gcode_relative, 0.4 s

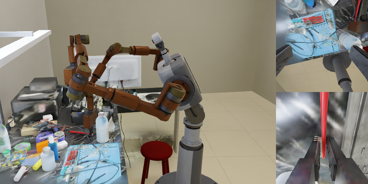R 687 -8 19, 3 6 -100, -11 -99 -6, 7. L 699 208 387, 1 1 -100, -11 -99 -1, 70. Base. Camera 305 1464 854, 4 -94 -34, -100 -4 0

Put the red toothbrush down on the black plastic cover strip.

T1 G91 G1 X1.5 Y0.2 Z1.1 A0.1 B-0.1 C-0.1 S21.5
T2 G91 G1 X0.0 Y0.0 Z0.0 A0.0 B0.0 C0.0 S69.8
